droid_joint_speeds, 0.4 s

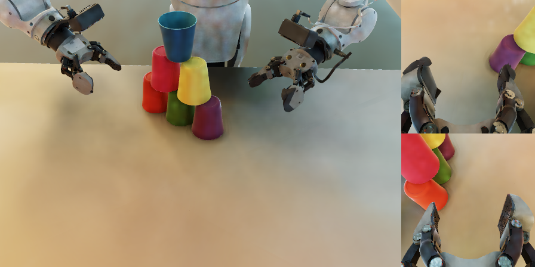R joints -113 -51 103 -112 -57 -55 23, 306 -222 123, 42 76 -50, 87 -50 -3, 87. L joints 101 -63 -82 -110 73 -37 -15, 368 130 132, 56 -72 -40, -80 -60 -3, 85. Camera 959 -10 595, -71 0 -70, 0 100 1

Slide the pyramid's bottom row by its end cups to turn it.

[-0.01, 0.60, -0.42, 0.27, -0.63, -0.01, -1.17, 0.28, -0.28, 0.24, 0.39, 0.22, 0.03, -0.17, 0.17, 0.30]
